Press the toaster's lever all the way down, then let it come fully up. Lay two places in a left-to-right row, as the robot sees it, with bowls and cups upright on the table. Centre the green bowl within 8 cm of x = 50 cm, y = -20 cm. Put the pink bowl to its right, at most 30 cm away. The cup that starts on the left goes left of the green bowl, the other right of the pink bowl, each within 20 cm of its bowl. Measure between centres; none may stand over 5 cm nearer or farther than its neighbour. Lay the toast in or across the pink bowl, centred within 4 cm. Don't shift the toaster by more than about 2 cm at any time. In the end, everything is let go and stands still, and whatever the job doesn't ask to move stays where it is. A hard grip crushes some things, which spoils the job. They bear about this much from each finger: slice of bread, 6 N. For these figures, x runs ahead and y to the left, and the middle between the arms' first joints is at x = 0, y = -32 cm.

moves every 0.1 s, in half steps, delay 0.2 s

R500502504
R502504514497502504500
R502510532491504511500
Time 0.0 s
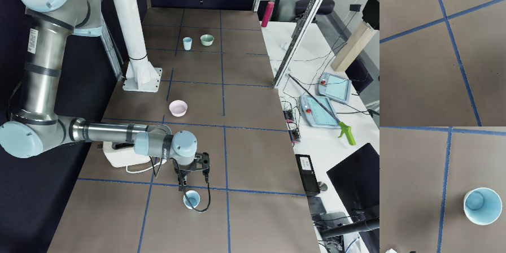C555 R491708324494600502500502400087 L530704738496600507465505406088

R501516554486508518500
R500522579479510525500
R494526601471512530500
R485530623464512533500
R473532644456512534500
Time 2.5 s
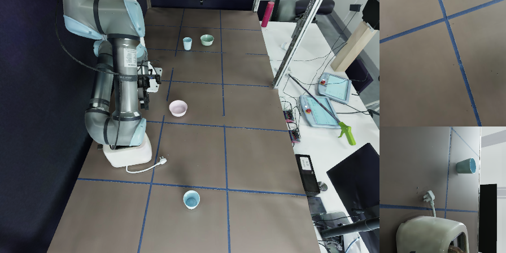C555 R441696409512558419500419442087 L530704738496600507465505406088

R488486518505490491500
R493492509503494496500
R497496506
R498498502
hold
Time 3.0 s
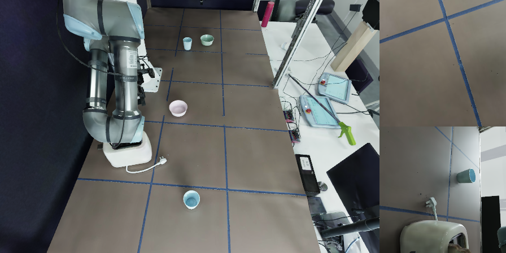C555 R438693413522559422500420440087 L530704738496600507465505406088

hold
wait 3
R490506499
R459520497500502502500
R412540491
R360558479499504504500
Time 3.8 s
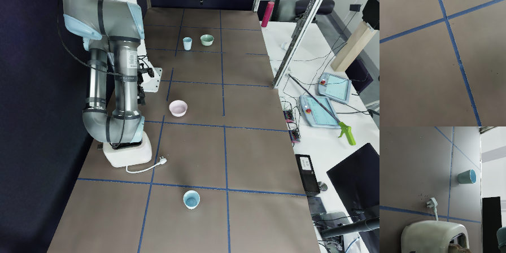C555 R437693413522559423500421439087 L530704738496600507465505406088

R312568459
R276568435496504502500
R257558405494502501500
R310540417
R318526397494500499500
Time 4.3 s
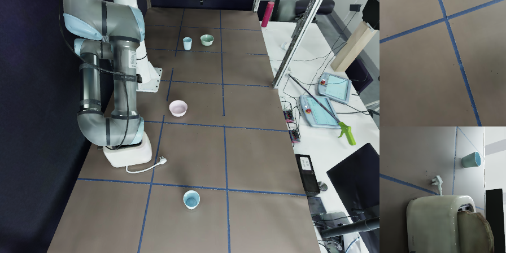C555 R416701409520560422501421439087 L530704738496600507465505406088

R335512383494498497500
R345502374493496495500
R368496375493496495500
R403492397495496495500
R439494429498496496500
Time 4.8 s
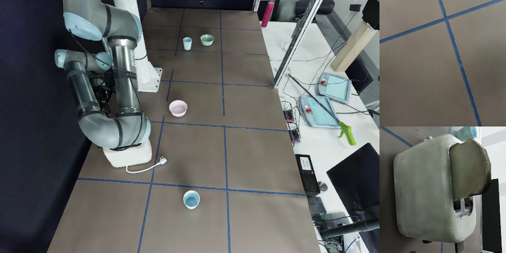C555 R387705394521557421500419442087 L530704738496600507465505406088

R466496456
R483498476
R493498489
R495500495
hold
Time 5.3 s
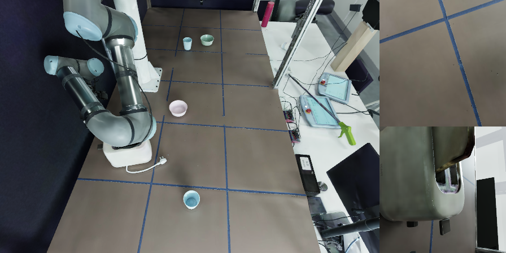C555 R378704384523556420500418443087 L530704738496600507465505406088

hold
hold
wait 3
R505504491500502498460 L500500500500500500460
R508508483500502496460 L500500500500500500460
R513514474501502492460 L500500500500500500460
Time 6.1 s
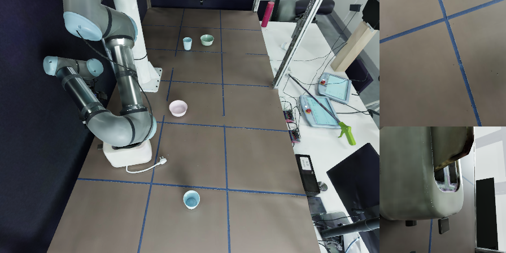C555 R377704383523556420500418443087 L530704738496600507465505406088

R514516468501500492490
R516518464501500490460 L500500500500500500468
R515520462503500490460 L500500500500500500484
R517520460503500490460 L500500500500500500493
R517520460503500490460 L500500500500500500493
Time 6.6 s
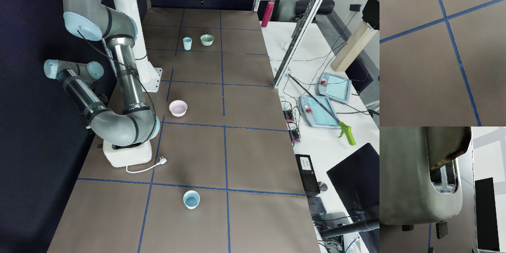C555 R379706379525555420496418443047 L530704738496600507465505406048

R517520460503500490460
R517522460503500490473
R517522460503500492487
R517522460503500492492
R515524462501500492500
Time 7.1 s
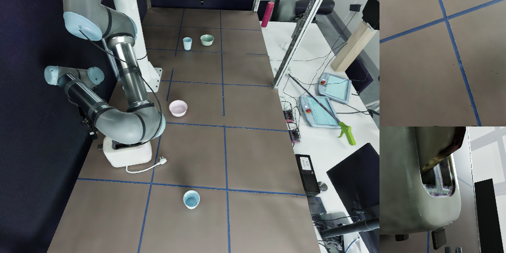C555 R381709373527554421492419442005 L530704738496600507465505406040

R516526464501500492500
R512532470501500494500
R511536476
R508540485
R507544489
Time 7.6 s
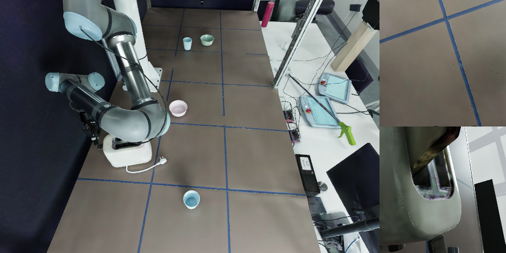C555 R383713367530554421489420441000 L530704738496600507465505406040

R503544494
R502544498
R500538500
R500534502
R500532502
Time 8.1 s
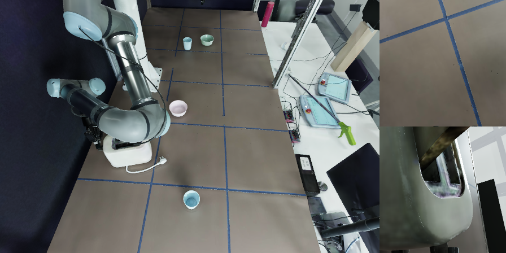C555 R384719366530554421488420441000 L530704738496600507465505406040

R500530502
R500524502
R500524502
R500522502
R500522502
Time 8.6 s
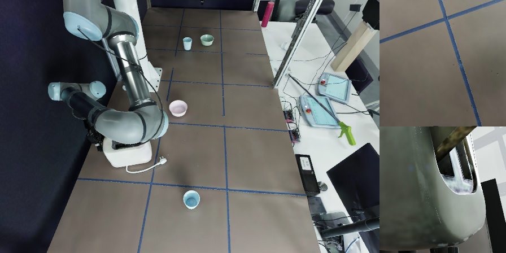C555 R384724366530554421488420441000 L530704738496600507465505406040

R500518502
R500518502
R500516502
R500514502
R500512502
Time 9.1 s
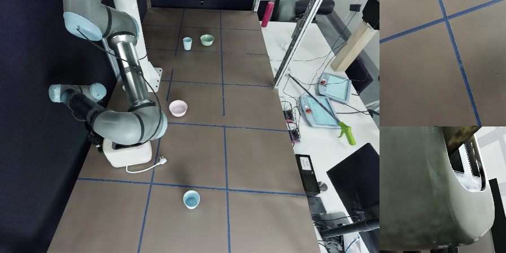C555 R384727366530554421488420441000 L530704738496600507465505406040

R500512502
R500512502
R500512502
R500512502
R500510502
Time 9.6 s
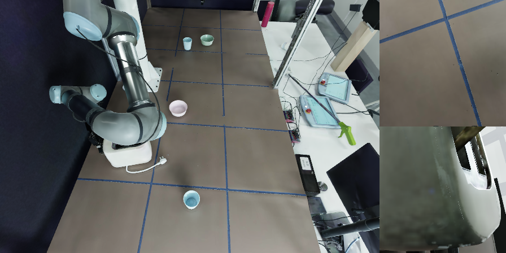C555 R384729366530554421488420441000 L530704738496600507465505406040

R500510502
R500508502
R500510502
R500512502
R502514502
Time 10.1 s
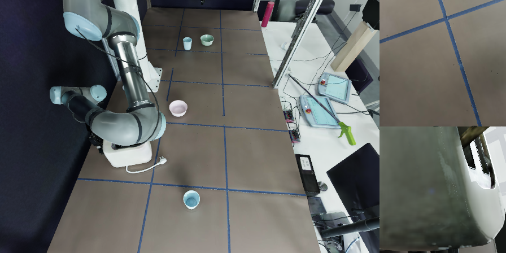C555 R384729366530553421488420441000 L530704738496600507465505406040

R500516502
R500518502
R500500500500500500500
hold
R500492500
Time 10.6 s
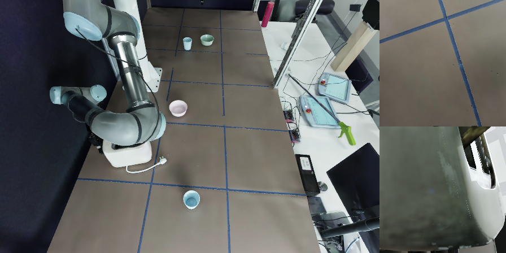C555 R384729366530553421488420442000 L530704738496600507465505406040

R500492500
R500492500
R500494500
hold
hold
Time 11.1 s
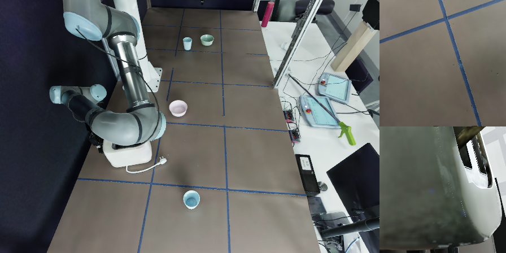C555 R384729366530553421488420442000 L530704738496600507465505406040

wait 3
R500492500
R500482500
R500472500
R502464500
R502460500
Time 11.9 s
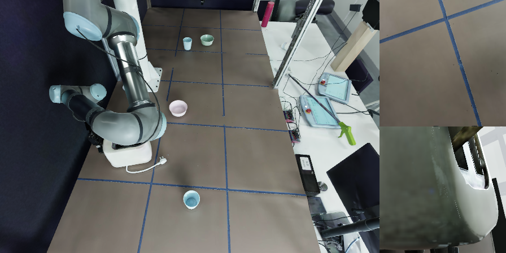C555 R384727366530553421488420442000 L530704738496600507465505406040

R502456502
R502456502
R502456502
R502456502
R500456500
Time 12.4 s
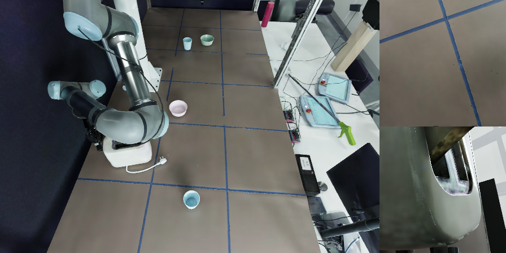C555 R384721366530553421488420442000 L530704738496600507465505406040

R500456504
R499456506
R497458512
R494460517
R493462521500500502540
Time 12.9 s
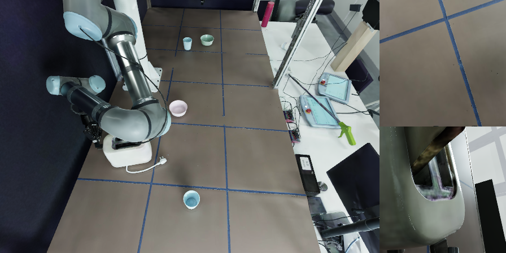C555 R384715366530553421488420442000 L530704738496600507465505406040

R491464523499500504540
R489464528499500508540
R489466528499500510540
R490466530498500514529
R490466530498498514514
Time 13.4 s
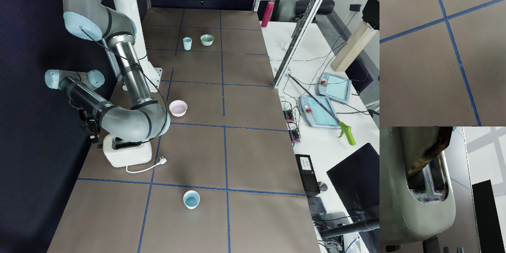C555 R383709369529553421489419442018 L530704738496600507465505406040

R492466529498498516500
R492468529498498516500
R491470525498500514500
R493474523499500512500
R494482517499500508500
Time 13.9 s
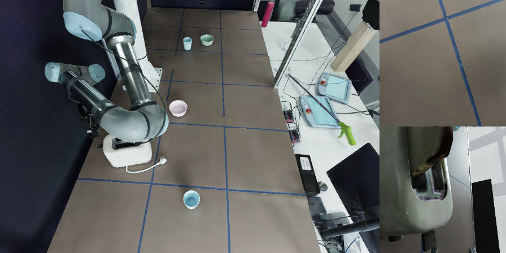C555 R382704373526555420495418443040 L530704738496600507465505406040

R495488511
R497494506
R499498504
hold
hold
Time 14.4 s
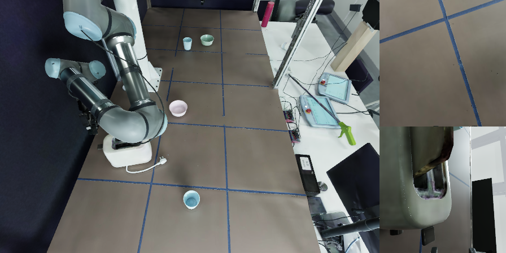C555 R382701376524555420499418443040 L530704738496600507465505406040

hold
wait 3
L510508485
L534528445494502497500
L560558386485504496500
L580590317475508497500
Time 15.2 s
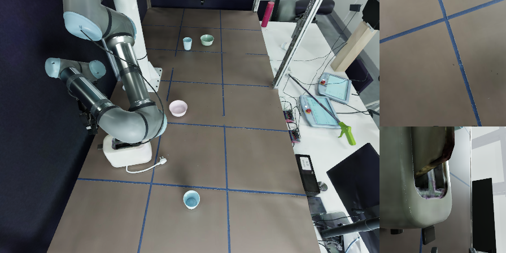C555 R381701376523555420499418443040 L530704737496600507465505406040

L582618252466510500500
L561598289472508501500
L539608261466508506500
L514608254465508510500
L502584306473506509500
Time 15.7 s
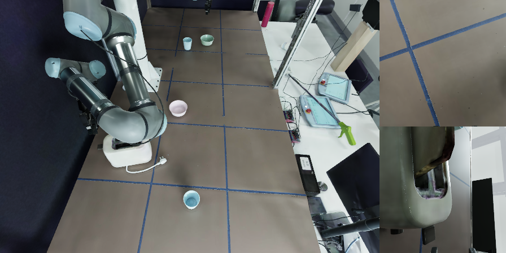C555 R381701376523555420499418443040 L541716712497600495462494408040

L487578312473506511500
L480560353479504511500
L483542395485504508500
L488528433491502505500
L492516465495502505500
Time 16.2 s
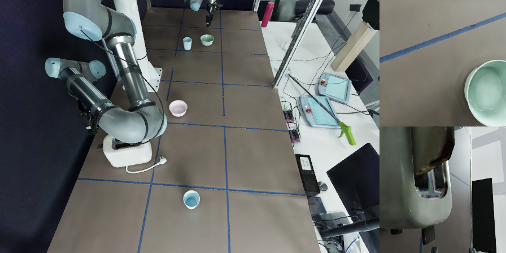C555 R381701376523555420499418443040 L541729682492598481460479411040

L496508482
L497504492
L500502496
hold
hold
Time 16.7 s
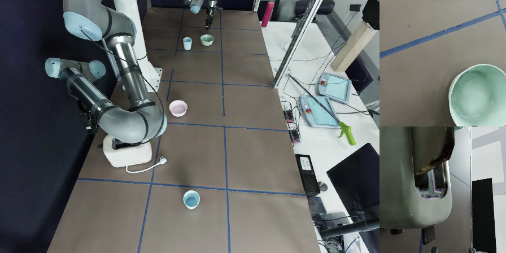C555 R381701376523555420499418443040 L540732676490597478459475412040

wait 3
R498500500
R499506504499504504500
R497512508499508508500
R496522517498512514500
R495530527498518520500
R499540538499522526500
R504550552504526532500
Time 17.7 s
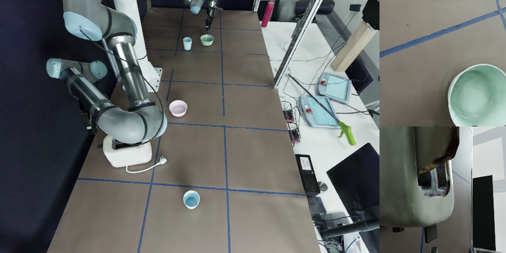C555 R381702377520556419500418443040 L540732676489597478459475412040

R512560565508528535500
R526568577517528538500
R541574590523528539500
R563576601531528539500
R584576611541524537500
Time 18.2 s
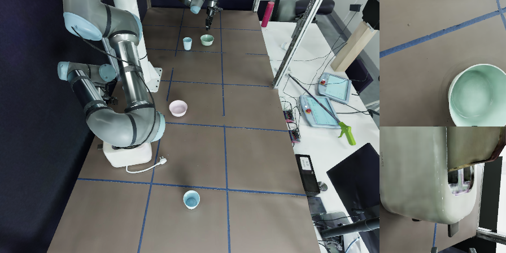C555 R382709383502558419505419442040 L540732676489597478459475412040

R607574616549520534500
R632568619556516529500
R653558616561510523500
R673546612564502516500
R690532602565496508500
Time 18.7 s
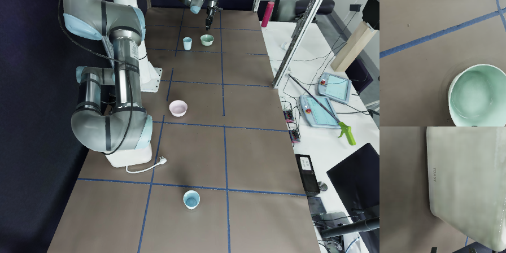C555 R395722401478572434512435425040 L540732676489597478459475412040

R699518590565490502500
R701504578562486494500
R697490564557484489500
R688480551553482485500
R672472539544480484500
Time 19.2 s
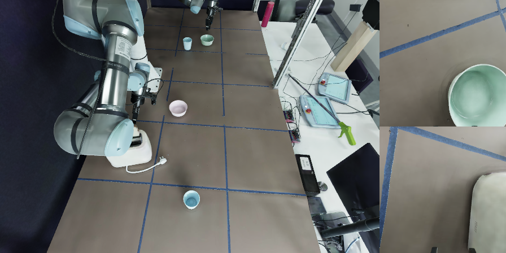C555 R422727415474588461516464408040 L540732676489597478459475412040

R651470528538482483500
R621472519528484484500
R588476513521488487500
R558484509513492492500
R533490506507496495500
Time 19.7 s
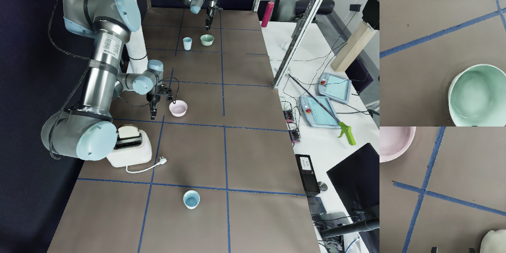C555 R447723421484597480523484404040 L540732676489597478459475412040

R517494504
R508496503
R504498501
hold
hold
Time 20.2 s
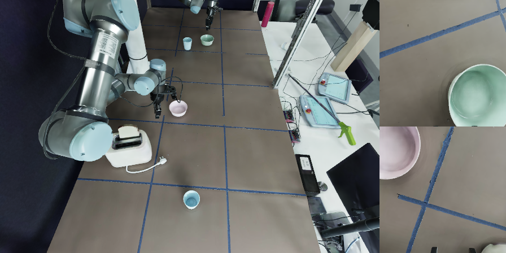C555 R452722422487598483525487404040 L540732676489597478459475412040

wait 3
R505506505502500502500
R516522516507500507500
R538542534516500514500
R569556556525500523500
R604560576535500526500
R634550590544498527500
R655530596547498524500
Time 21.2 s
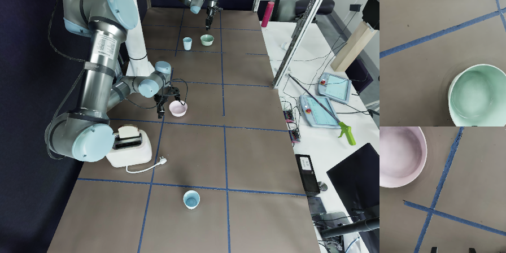C555 R456726426482598489525494403040 L540732676489597478459475412040

R656510590547498520500
R634496572538498515500
R594492547527498509500
R558492527517498504500
R530496514508500503500
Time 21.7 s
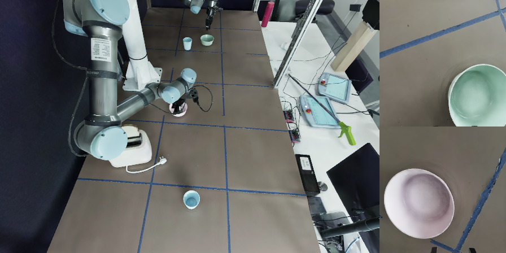C555 R477730439470595511525519405040 L540732676489597478459475412040

R515498506
R506500501
hold
hold
hold
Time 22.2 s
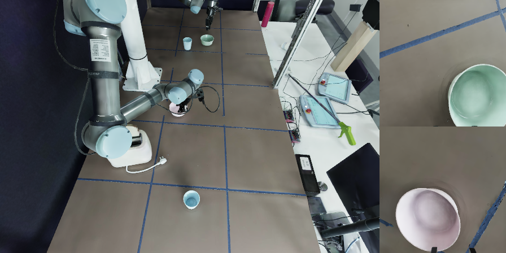C555 R482730441469594516525524406040 L540732676489597478459475412040

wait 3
L505520495
L514564482
L520606469
L522618463
L516594470
L509564479
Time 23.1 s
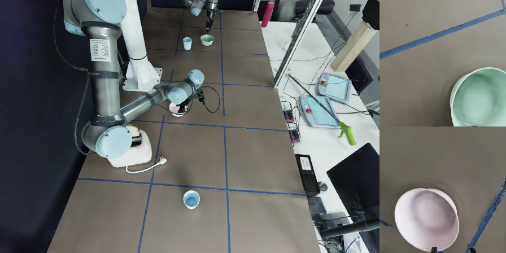C555 R482730441469594516525524406040 L542738675489597478459475412040

L504534487
L501518494
L500508496
L500504498
hold
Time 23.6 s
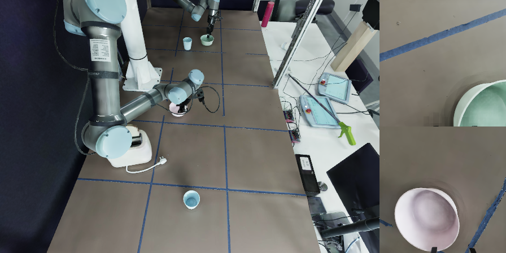C555 R482730441469594516525524406040 L543747672489597478459475412040

hold
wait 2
R507538505
R514606514
R514642518
R512624517
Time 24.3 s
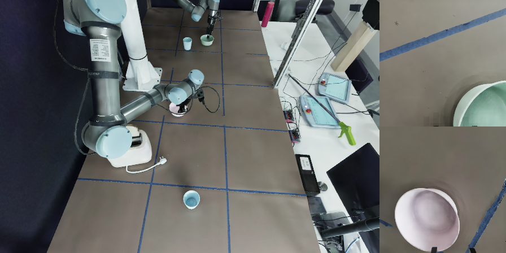C555 R482731441469594516525524406040 L543748671489597478459475412040

R507590511
R503552506
R500526502
R500512500
R500506500
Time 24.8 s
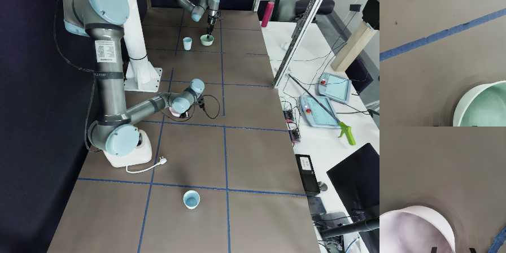C555 R484746443469594516525524406040 L543748671489597478459475412040

hold
hold
hold
hold
hold
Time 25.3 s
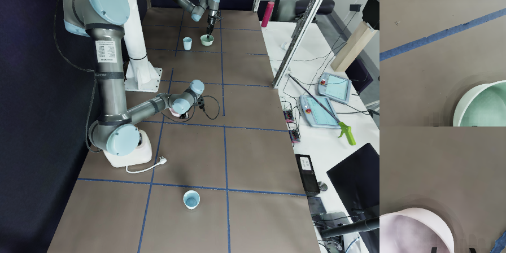C555 R484748444469594516525524406040 L543748671489597478459475412040

R500498500500500500460 L500500500500500500460
R500498500500500500460 L500500500500500500460
R500498500500500500460 L500500498500500500460
hold
R500498500500500500471 L500500500500500500476
R500500500500500500486 L500500500500500500491
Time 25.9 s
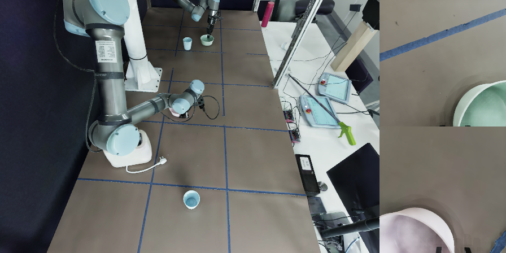C555 R484748444469594516525524406021 L543748671489597478459475412017

hold
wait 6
R500490498 L500490500
R500480500 L500480500
R500468500 L500468500
R500458500 L502458498
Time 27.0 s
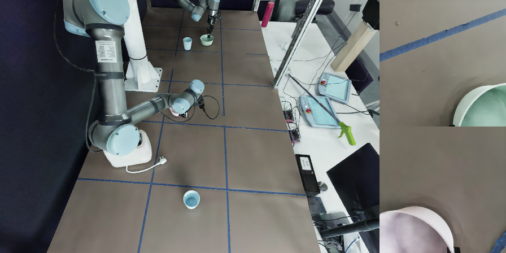C555 R484747444469594516525524406003 L543748671489597478459475412003

R500454500 L502454498
R500452500 L502452498
R500456500 L500456498
R500462500 L500460498
R500472500 L500470498
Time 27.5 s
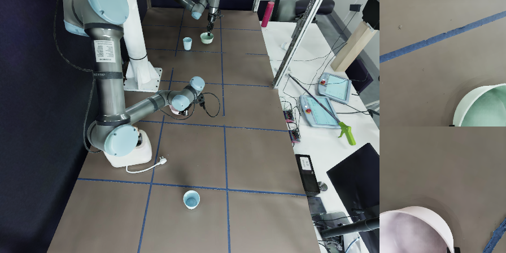C555 R484742443469594516525524406003 L543742672489597478460476412003

R500482500 L500480498
R500488500 L502486498
R500494500 L502492498
R498496500 L502494498
L501496496
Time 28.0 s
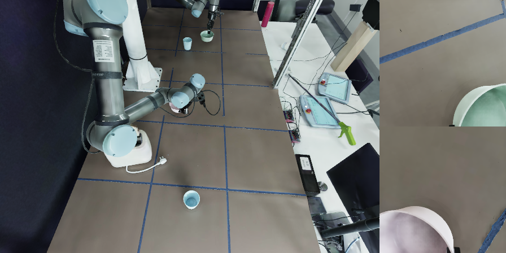C555 R484738443469594516525524406003 L543738672489597478460476412003

L500496496
hold
hold
hold
hold
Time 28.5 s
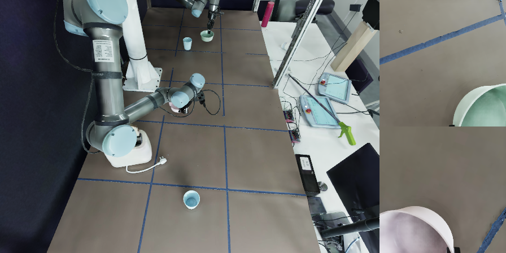C555 R484737443469594516525524406003 L543738671489597478459475412003

hold
L506502487502498500498
L521506445504494500498
L540512382506488499498
L554516302506482499498
L561516225506476499498
L548514264504480500498
L540510219504476500498
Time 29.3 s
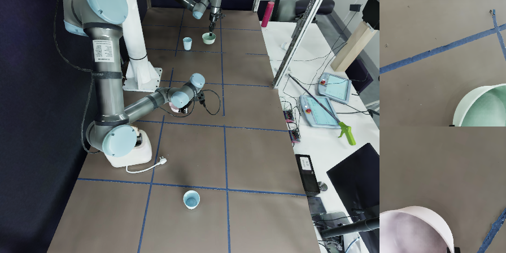C555 R484737444469594516525524406003 L547738659491597479463477410003

L522506290502482500498
L512502239502476500498
L504500300500482500498
L491492247498476500498
L477484213496472499498
